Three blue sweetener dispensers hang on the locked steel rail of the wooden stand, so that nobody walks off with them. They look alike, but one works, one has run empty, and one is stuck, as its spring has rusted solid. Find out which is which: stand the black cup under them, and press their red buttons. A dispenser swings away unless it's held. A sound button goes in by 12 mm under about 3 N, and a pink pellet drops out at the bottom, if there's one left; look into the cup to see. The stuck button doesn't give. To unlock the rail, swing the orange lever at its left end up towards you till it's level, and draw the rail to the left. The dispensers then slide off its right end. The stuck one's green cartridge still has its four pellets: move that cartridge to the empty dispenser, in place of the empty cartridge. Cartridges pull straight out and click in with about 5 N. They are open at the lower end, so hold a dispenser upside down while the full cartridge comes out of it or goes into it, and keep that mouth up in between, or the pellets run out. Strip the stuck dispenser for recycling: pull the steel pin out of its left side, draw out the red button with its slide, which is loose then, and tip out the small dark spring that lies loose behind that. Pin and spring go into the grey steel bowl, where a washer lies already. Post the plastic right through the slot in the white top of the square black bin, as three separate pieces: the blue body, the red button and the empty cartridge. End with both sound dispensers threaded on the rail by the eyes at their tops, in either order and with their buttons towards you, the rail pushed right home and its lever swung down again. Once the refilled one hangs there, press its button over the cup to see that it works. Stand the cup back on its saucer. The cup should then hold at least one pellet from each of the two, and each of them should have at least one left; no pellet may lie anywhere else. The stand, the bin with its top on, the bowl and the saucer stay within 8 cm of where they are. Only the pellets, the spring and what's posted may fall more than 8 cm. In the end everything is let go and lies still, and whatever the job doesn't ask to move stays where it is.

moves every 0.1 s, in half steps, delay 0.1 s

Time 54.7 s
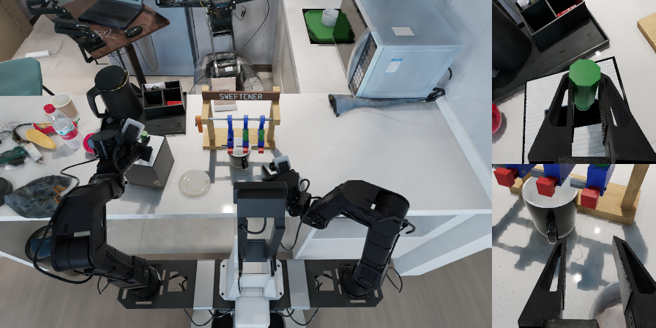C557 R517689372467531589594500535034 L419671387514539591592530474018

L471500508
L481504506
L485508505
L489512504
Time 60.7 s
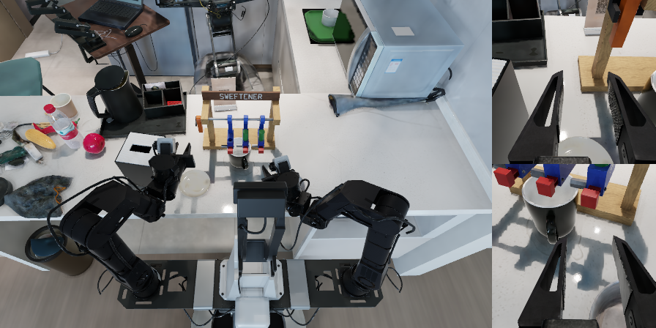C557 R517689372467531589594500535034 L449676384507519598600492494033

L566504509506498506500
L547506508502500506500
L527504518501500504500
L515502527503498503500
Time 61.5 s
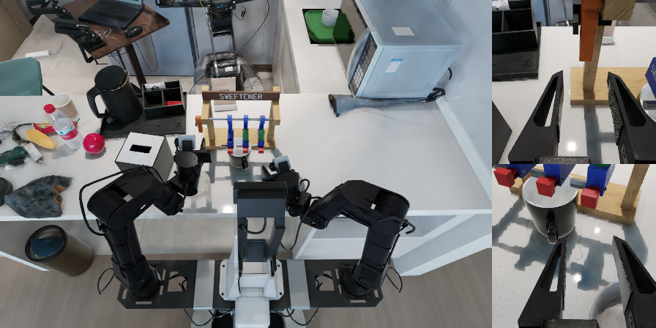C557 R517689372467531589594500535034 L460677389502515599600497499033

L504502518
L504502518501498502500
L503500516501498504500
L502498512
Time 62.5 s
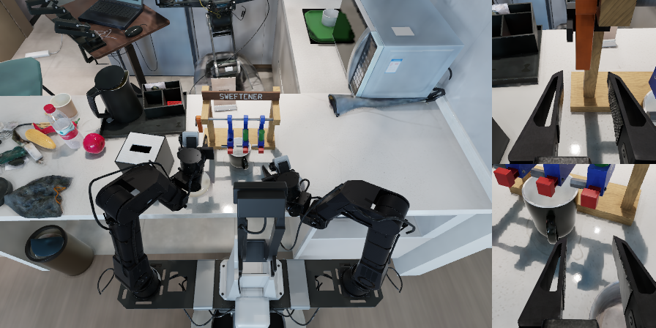C557 R517689372467531589594500535034 L461678393500514599600500500033

hold
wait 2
L501506523
L502510544502500499500
L499516555
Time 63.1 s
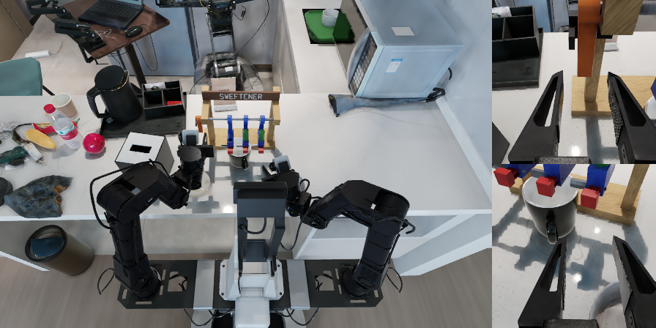C557 R517689372467531589594500535034 L460677396499513599600499501033

L499518553
L500512532498500501495
L502508512498502501495
L503502501500502500494
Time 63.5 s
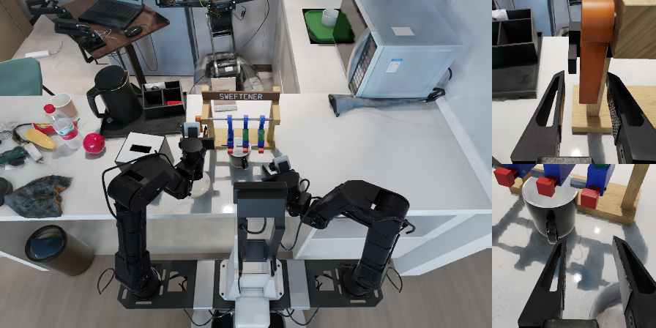C557 R517689372467531589594500535034 L460679403499513599600500501030

L500500500500500500494
L502502499500500500494
L503502501500500500494
L503502501500502500494
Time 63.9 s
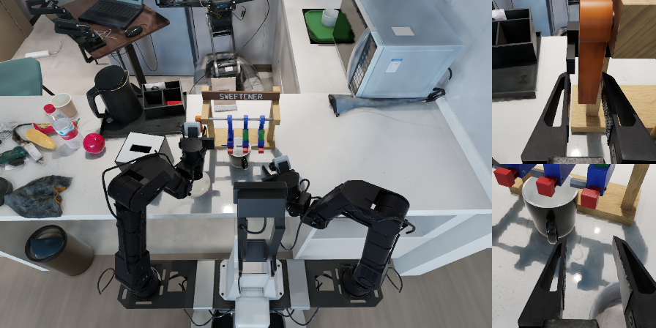C557 R517689372467531589594500535034 L460680404500513599600500500022

L502500499500502500494
L500500500500500500494
L499500498500500500494
L500500500500500500495
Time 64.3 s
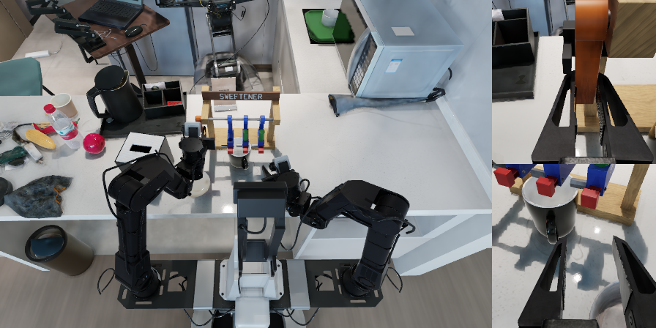C557 R517689372467531589594500535034 L461680404501513599600499499015

L498500501500498500495
L498500501500498500495
L499500498500500500495
L501498489489500499507
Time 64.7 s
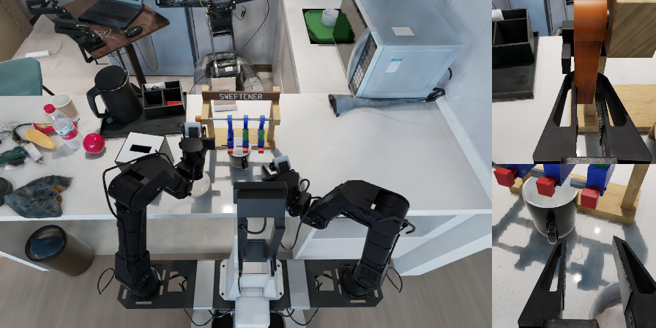C557 R517689372467531589594500535034 L461680404501513599600499499014

L504494480480500498500
L502492470470500499500
L503488465466502499500
L503482465464502499500
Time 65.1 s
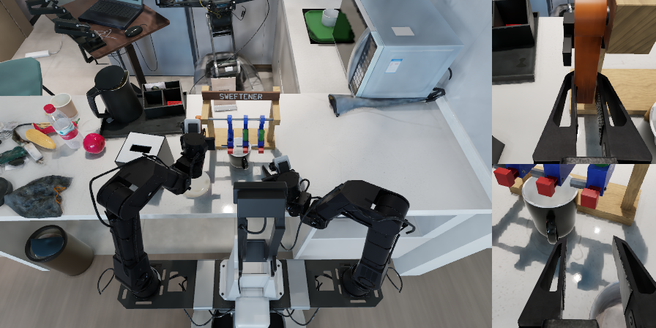C557 R517689372467531589594500535034 L461680401500529596600499500014

L503476465464502499500
L500470468464502499500
L499466473463500498500
L499466479464500499500
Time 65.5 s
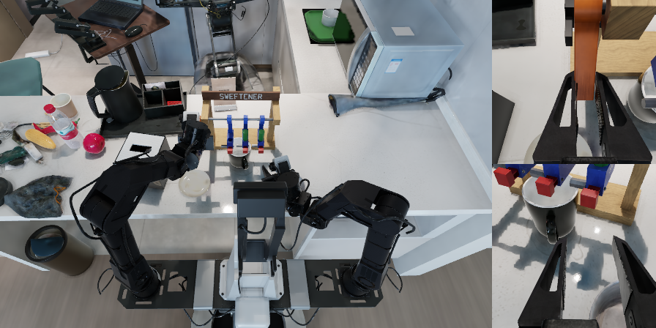C557 R517689372467531589594500535034 L461677394500554584600499500014

L499468485464500499500
L499466492466500499500
L501466497466500499500
L501466502470500498500
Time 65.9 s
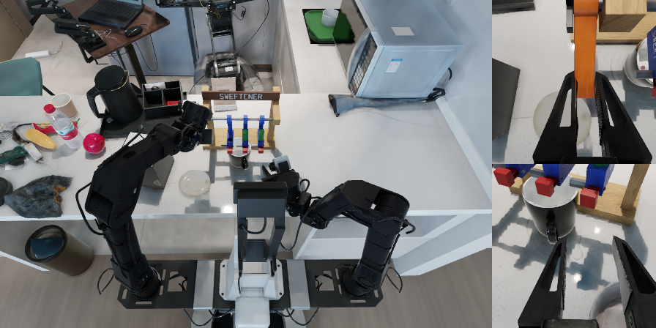C557 R517689372467531589594500535034 L461673390500574567600500500014

L502468506474498498500
L484478508487498498500
L470488510
L461492509
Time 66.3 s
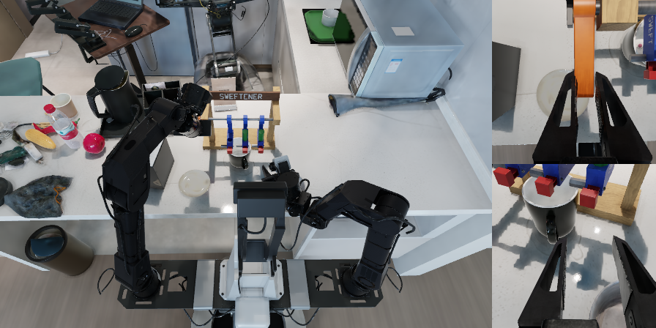C557 R517689372467531589594500535034 L460668389502584554600499499014

L469492508
L473492509506496500500
L475492508
L475490508
